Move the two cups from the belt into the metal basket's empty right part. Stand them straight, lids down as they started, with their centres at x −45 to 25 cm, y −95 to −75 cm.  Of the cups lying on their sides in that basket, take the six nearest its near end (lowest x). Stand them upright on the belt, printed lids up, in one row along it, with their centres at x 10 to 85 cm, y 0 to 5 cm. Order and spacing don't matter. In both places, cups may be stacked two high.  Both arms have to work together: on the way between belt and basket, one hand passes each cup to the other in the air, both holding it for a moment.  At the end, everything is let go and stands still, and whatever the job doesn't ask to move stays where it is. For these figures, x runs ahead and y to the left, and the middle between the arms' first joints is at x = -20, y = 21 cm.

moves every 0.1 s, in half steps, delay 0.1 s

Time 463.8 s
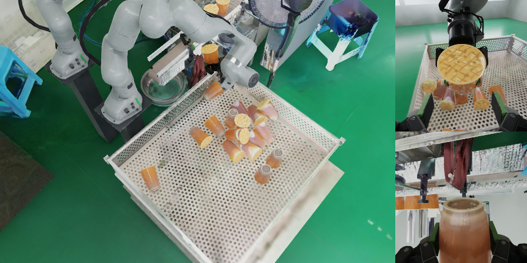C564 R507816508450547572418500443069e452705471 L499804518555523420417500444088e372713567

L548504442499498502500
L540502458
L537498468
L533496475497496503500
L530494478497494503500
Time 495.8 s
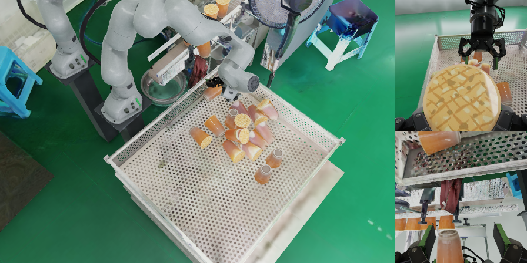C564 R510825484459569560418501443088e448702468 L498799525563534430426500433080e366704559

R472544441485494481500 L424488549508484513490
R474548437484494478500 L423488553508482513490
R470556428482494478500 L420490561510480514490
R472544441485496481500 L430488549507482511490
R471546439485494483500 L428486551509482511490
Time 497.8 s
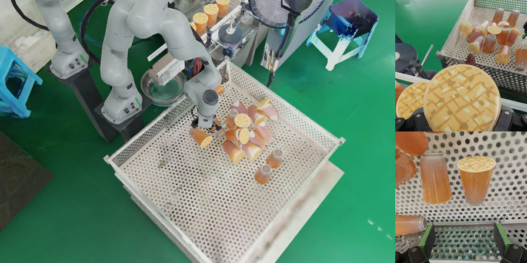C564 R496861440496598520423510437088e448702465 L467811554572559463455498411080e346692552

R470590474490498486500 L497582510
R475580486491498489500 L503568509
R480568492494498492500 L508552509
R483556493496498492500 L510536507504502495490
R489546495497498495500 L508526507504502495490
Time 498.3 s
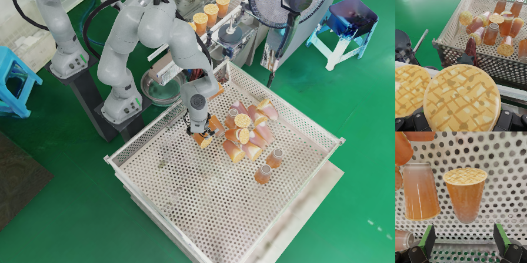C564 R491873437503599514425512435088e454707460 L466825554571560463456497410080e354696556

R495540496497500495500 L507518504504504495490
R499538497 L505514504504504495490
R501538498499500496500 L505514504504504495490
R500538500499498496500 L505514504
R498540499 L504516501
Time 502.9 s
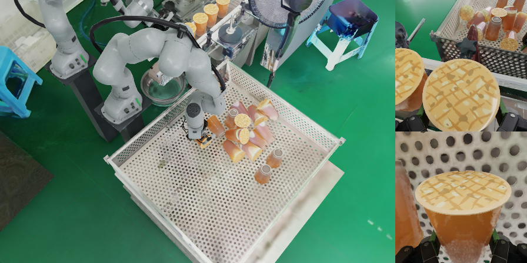C564 R491899442507599513426514434068e469731449 L463834556572559463455499411088e358698557

R497470495500500500460 L408402532
R496428492500500500460 L415384517
R493388489 L427376500499502497500
R495360494503498499490 L450398486497504497500
R494344500504494495490 L469422480497506497500
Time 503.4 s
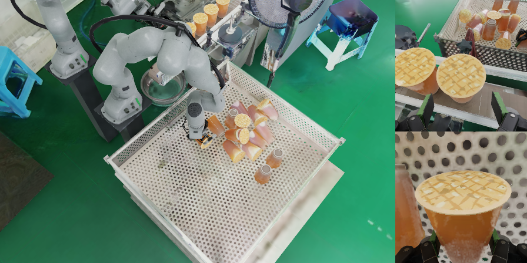C564 R492893439506599512426512433068e466726450 L454819559572558462453500412088e345691553

R491354510506494495490 L483450482497506497500
R500370525509484492490 L497470482497506497500
R513388540512476489490 L508480482495508496500
R532408552514464483490 L517482480495510496500
R546422554515458479490 L525484481495512496500
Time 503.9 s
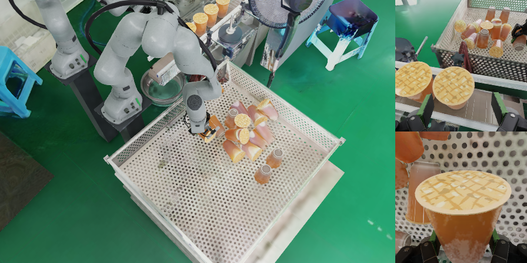C564 R497874441511598516434520427068e456710455 L454812555573553457450499414088e340689550

R554432555515450478490 L533486483493512496500
R558438556518448476490 L536490484493512496500
R565440552518448476490 L538494485493512496500
R573438548519448474490 L540498487493512496500
R574438546517448474490 L542498488493512496500
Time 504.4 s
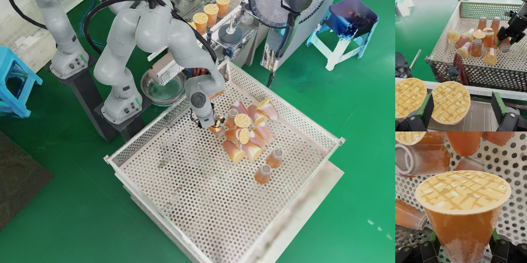C564 R508866451517594530462534414068e451706456 L459809551572548450444498417088e342690551

R571436547517448472490 L541498490495512496500
R560436548517448472490 L541498490495512496500
R552436548519448474490 L541498490495512494500
R542436547519446474490 L540498487494512494500
R536436547519446474490 L540498487494512494500
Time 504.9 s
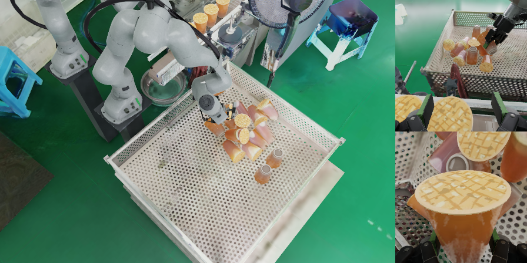C564 R519859460520587545496546411068e450705454 L465807547571542443438497421088e347692554

R534436546517448474490 L540498487495514494500
R531436548517448474490 L540498487495514494500
R529436547517448474490 L542498488495514494500
R529436549517446474490 L542498488495512494500
R525438546516446476490 L542498486496512492500
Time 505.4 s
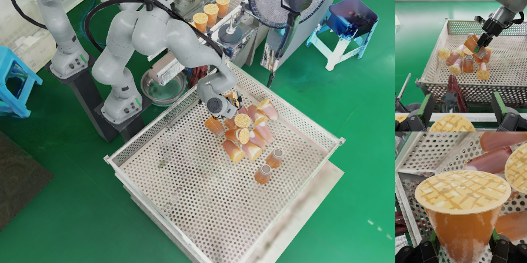C564 R526852469518579559532552421068e449705452 L471806544568536437433496426088e352695556

R524440545516446476490 L540498485496514492500
R515444545518448476490 L541496483496514492500
R509448545518448476490 L541496483496514492500
R499452544518446476490 L541498483496514492500
R493454542517446478490 L541498482496514492500
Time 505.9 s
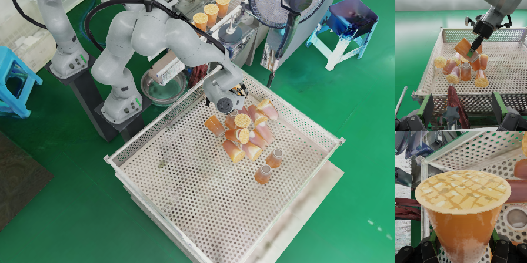C564 R529843478510571570562550440068e449705451 L477804540565530431428497431088e357698559

R491456541517446478490 L541498482494514492500
R491456541517446478490 L543498482494514492500
R489458541517446478490 L543498482494514492500
R489458541517446478490 L543498484496514492500
R486456539517446478490 L543496484496514492500
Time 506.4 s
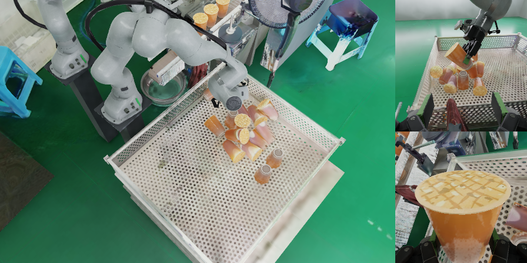C564 R528836486497564577585543468068e450706451 L483802536562524425423497436088e362702561

R484456539517446478490 L543496484496514492500
R475456538517446478490 L541496482496512492500
R469456539517446480490 L540498479496512492500
R459456537517446480490 L539502475497510495500
R451454535517446480490 L538506472499508496500
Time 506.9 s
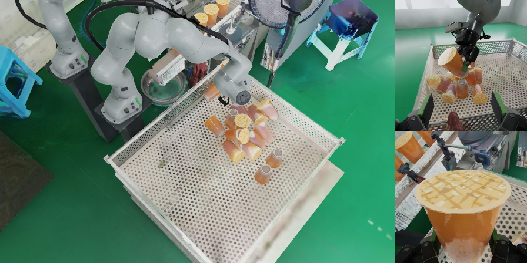C564 R524829495482558579595530500068e450706451 L489801533558518420419499441088e367706563

R447454534517446480490 L535508469
R444452533517446480490 L534510466
R442450530515448479490 L533510468
R446452525514452481490 L534510473
R453454515511460487490 L531508480
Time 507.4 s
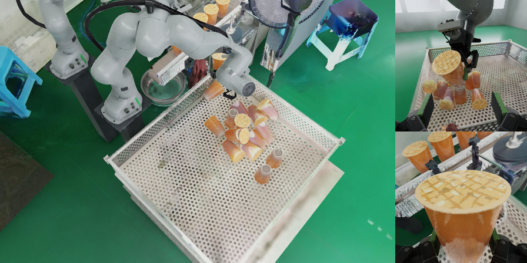C564 R517824504466554577594513532068e451706452 L493802526555517418417499444088e370709562

R457456510507464490490e484482518 L529506486
R461460505505470491490e483482520 L528506490
R464462501502472492490 L527504494
R465466499500476494490 L527504494
R467468498500478494490 L526504496
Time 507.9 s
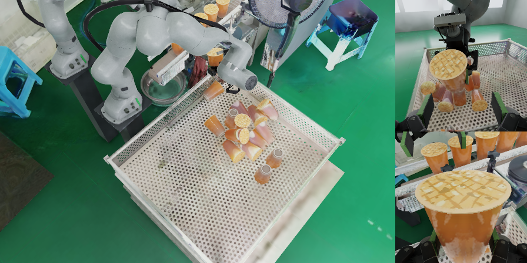C564 R512820507459552575589504546068e450705454 L495803523554518418417500445088e372711561

R467470498499478496490 L526504496
R467470498499478496490 L526502496
R467470498499480496490 L526502496
R471472497499484497490 L523502499499494502500
R475474494496488501490 L523500501499494502500
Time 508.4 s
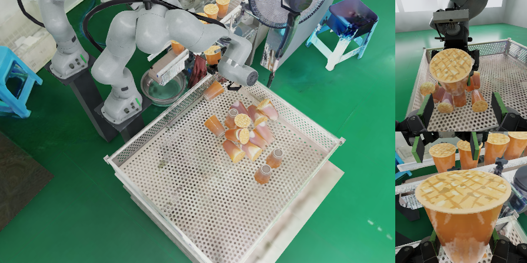C564 R511818509456553572585498553068e450705455 L496804521554518418416500445088e373711561

R476478490495490503490 L520500502497494501500
R476480488495490503490 L520498504497494501500
R476480488495492503490 L520498504497494501500
R478480489495492503490 L520498504497494501500
R478480489495492503490 L520498504497494501500
R478480489495492503490 L520498504499494502500
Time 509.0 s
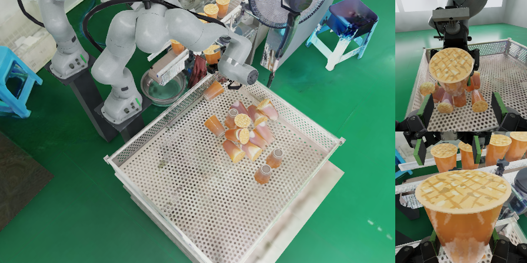C564 R510818509455553572584498554068e449704456 L496804521554518418417500445088e373712561

R478480489495492503490 L517498505
R478480489495492503490 L511498505
R482480492497494503490 L506498506
R487486494 L505498506
R491494495 L505498506
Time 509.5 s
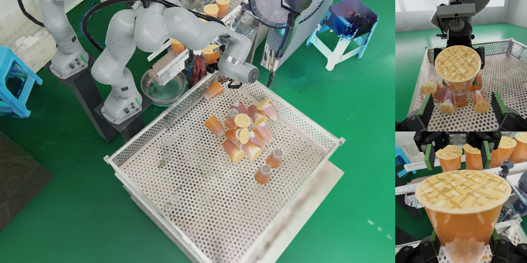C564 R508816508452553570582499557068e448703456 L498804521555518419417500444088e374712561

R493500496 L505498506
R492504498 L505498506
R494504498 L503498505
R494504498
R494504498
